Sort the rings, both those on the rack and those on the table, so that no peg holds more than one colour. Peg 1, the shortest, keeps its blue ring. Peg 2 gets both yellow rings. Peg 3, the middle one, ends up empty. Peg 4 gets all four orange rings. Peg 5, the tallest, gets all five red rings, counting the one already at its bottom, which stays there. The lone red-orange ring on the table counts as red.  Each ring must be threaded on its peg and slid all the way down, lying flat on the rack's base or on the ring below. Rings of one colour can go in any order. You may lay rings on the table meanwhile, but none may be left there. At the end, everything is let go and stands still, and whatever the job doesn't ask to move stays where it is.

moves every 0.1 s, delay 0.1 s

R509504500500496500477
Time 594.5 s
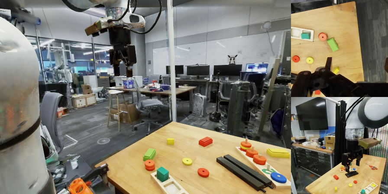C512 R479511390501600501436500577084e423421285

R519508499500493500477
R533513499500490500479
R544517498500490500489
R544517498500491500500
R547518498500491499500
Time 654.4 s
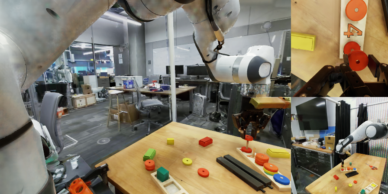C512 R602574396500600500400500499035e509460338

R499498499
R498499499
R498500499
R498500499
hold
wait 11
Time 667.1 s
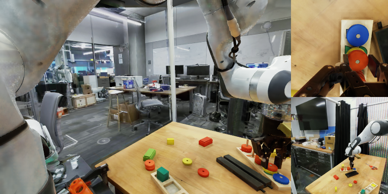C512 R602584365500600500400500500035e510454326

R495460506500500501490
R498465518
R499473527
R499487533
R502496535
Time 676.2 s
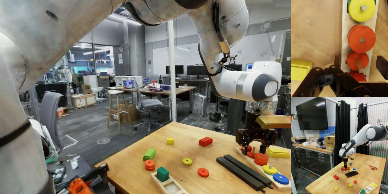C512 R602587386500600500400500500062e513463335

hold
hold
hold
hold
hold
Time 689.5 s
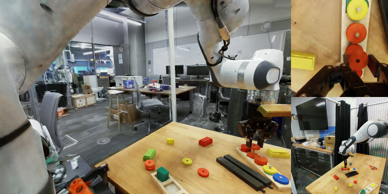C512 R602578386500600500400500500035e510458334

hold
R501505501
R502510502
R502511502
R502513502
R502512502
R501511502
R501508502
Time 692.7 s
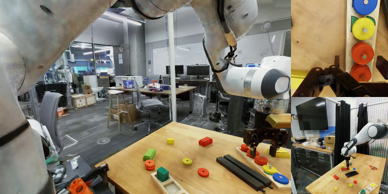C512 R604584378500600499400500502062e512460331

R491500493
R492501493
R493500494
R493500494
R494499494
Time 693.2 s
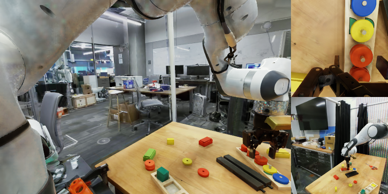C512 R604585378500600499400500502062e513460331

R494499494
R494498494
R494498494
R494497495
R494496497
R495495499
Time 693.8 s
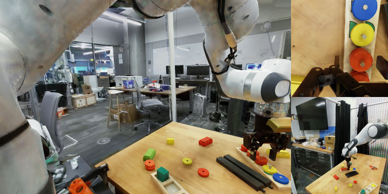C512 R603586376500600499400500500062e512460331

R496495502
R497496502
R499499502
hold
R501502500
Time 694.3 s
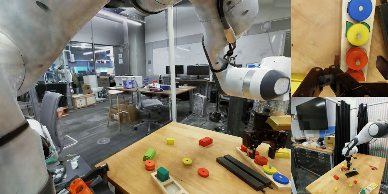C512 R602585376500600499400500499062e512458330

R501502500
R501502501
R501502502
R501502502
R501502502
R501502501
R501502501
R501502501
R501502501
R502501501
R502501501
R502500501
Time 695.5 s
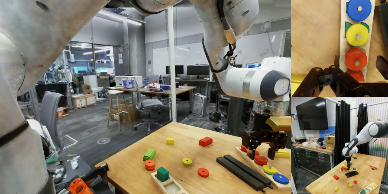C512 R602585376499600500400499500062e512458330

R502500500500500499460
R503500500500500499460
R502500500500500499460
R501500499500500500460
R501500499500500500460
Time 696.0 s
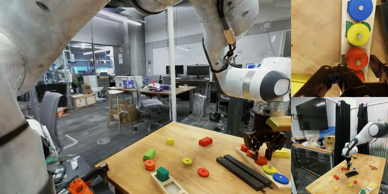C512 R602585376500600500400500500035e512458330

R501500499500500500465
R501500499500500500465
R501500499500500500465
R497488498499500501490
R493475496
R493462499
R492452500
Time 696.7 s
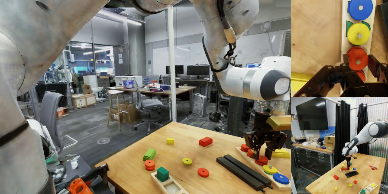C512 R603583376500600500400500500035e511457330

R492457509
R492467517
R492480516
R493493517
R494499516
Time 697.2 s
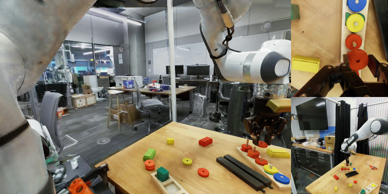C512 R603572381501600501400501498035e509453330

R496502515
R498504514
R499505511
R499507508499502501490
R499507507
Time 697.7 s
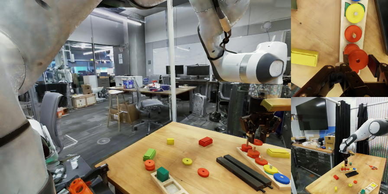C512 R603573385500600501400500498035e509455332

R499506506
R499505505
R499505505
R499503504
R499502504
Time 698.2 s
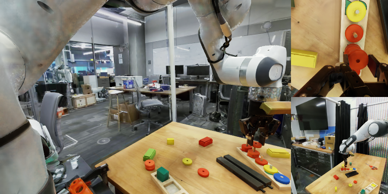C512 R603576385500600500400500498035e510457332

R499500504
R499499504
R499499503
hold
hold
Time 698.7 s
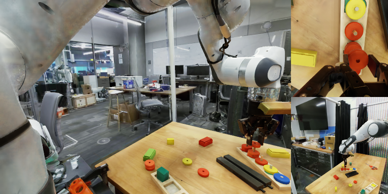C512 R602576387500600501400500499035e510457333

R500500498
R500500497
R500500497
R500500497
R500500497
R501500498
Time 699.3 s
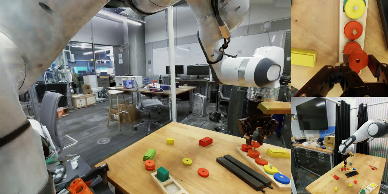C512 R602576387499600500400499500035e510457333

hold
hold
R502502500
R503504500
R502504500
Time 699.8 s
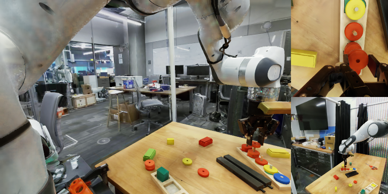C512 R603576386499600500400499499035e510458333

R502503500
hold
hold
hold
hold
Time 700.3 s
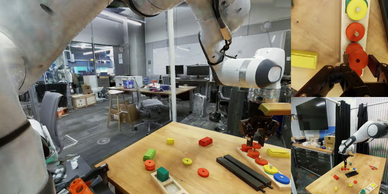C512 R603577386500600500400500500035e511459333

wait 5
R500502501
R500504501
R500504501
R500503501
R500503500
hold
hold
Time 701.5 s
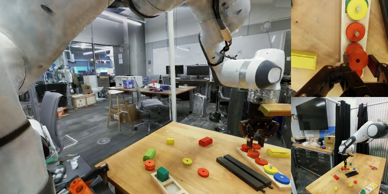C512 R603578386499600499400499499035e511459334

hold
R501504501
R501507502
R501508502
R501509502
R502510503
R502509503
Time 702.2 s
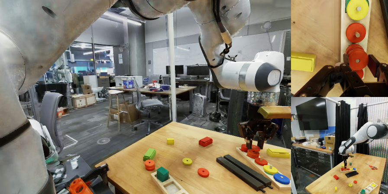C512 R602581386498600499400498499035e512460334

R502508503
R502505503501501498526
R501502502501501498526
R501500502501501498526
R501500501501501498520
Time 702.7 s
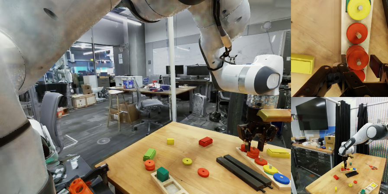C512 R602582386499600499400499499050e512461334

R501500501501501499512
hold
hold
hold
hold
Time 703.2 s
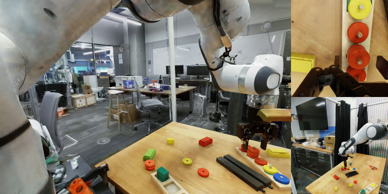C512 R603582387499600500400499500062e512461334

hold
R498501500
R497500499
R498500499
R498499500
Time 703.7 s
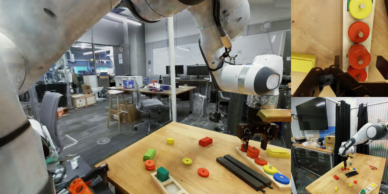C512 R603583387500600500400500500062e512461334

R499499500
R499498500
R499498500
R499498500
R499498500
R499498500
R499498500
R499498500
R499498500
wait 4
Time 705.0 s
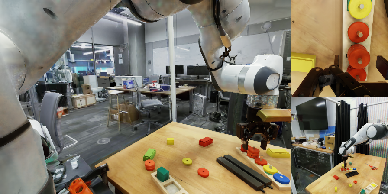C512 R603582387500600500400500500062e512461334

R497493497
R496486494499499501500
R496485484
R497487475
R497496469499498501500
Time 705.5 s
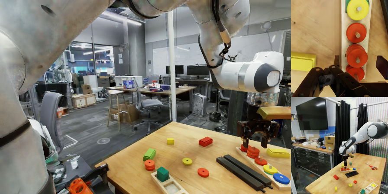C512 R603579384500600500400500501062e511459333

R497503468
R498506477500497500500
R499511487501496499500
R500513496501496499500
R501514500501496499500
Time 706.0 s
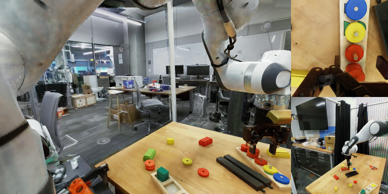C512 R602581376499600499400499501062e511456329

R502511501500496499500
R504512502500497499500
R505513502500497499500
R506515502500497499500
R506514502500497499500
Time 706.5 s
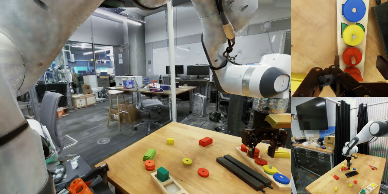C512 R601583375499600500400499500062e511456329

R507515502500497499500
R507515502500497499500
R507513502500497499500
R508510502500497499500
R508508502500497499500
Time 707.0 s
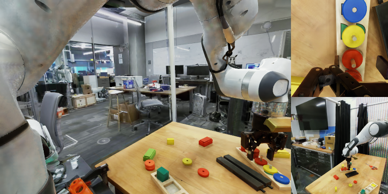C512 R600586375499600500400499500062e512457330

R508507502500497499500
R508507502500497499500
R508507502500497499500
R508506502
R508505502
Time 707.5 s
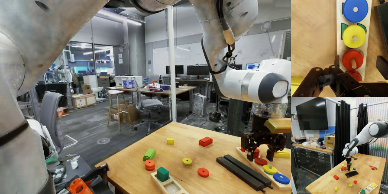C512 R601587376500600500400500499062e512458330

R507503501
R505501501
R502500500
hold
R499499499
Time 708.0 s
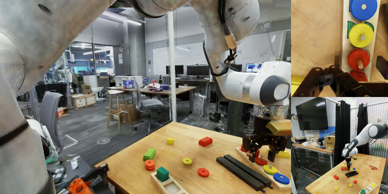C512 R603588376501600500400501498062e513460330

R498499499
R498499499
R498499499
R498499499
R498499499
R498499499
R498499499
R498499499
R499499500
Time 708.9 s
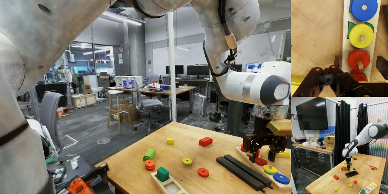C512 R603588376500600500400500497062e513460330

R499498500
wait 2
R500498500500501500460
R500498500500501500460
R500498500500500500460
R500498500500500500460
R500499500500500500460
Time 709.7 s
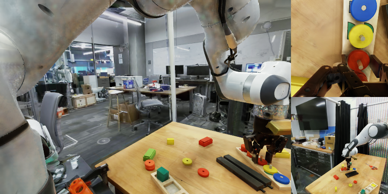C512 R603588376500600500400500498035e513460330

R500500500500500500464
R499500500500500500465
R499500500500500500464
R495488499500500501490
R492477497499500502490
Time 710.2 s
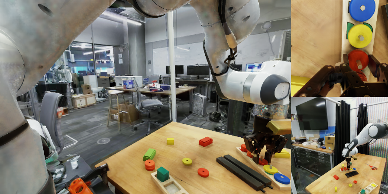C512 R603587376500600499400500498035e512459330

R492463498
R493454499
R495456506
R496463512
R497476523501500500490
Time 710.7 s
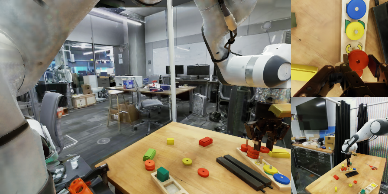C512 R602572377499600499400499498035e509454329

R500488533
R501497528
R503504530
R505509529500500499490
R507512529
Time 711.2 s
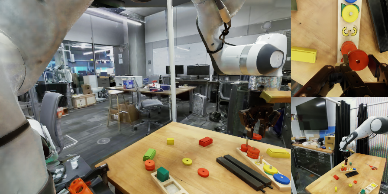C512 R601567386499600499400499498035e508452331

R507512524
R507512522
R507512519
R507511518
R506511516
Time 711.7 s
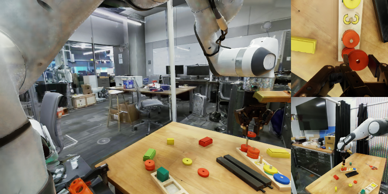C512 R601569392499600499400499498035e508456334

R505512514
R505514512
R504514510
R504514509
R504514508
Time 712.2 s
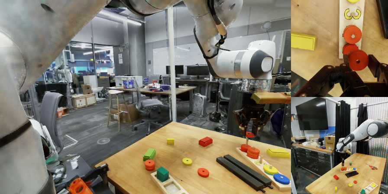C512 R601571394499600499400499498035e509458335

R504512507
R504510507
R504508507
R504507507
R504507507
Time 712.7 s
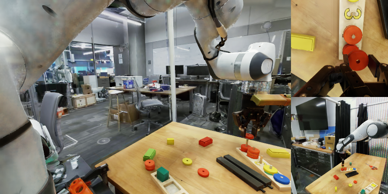C512 R601572394499600499400499498035e510459336

R504507506
R504506505
R503504502
R503501500
R502499499
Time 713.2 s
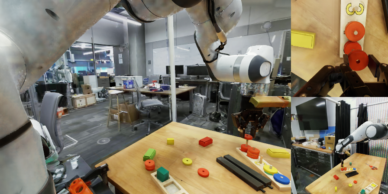C512 R602574396499600499400499498035e510461337

R501498499
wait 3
R499501499
R499503498
R499503498
R499503499
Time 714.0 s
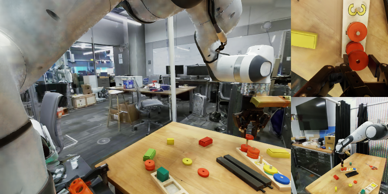C512 R603574396500600499400500498035e510461337

R498503499
R498503500
R498503500
R498502500
R498502500
R498501500
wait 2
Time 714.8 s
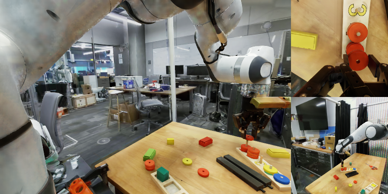C512 R603575396500600499400500498035e511461337

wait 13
R498499499
R498499499
hold
hold
hold
hold
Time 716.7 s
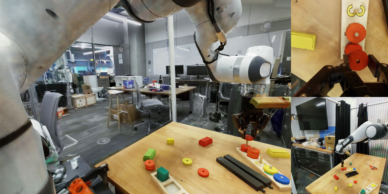C512 R602574396500600499400500498035e510461337

R500503500
R501505501
R501505500
R502504501
R502504501
R502503501
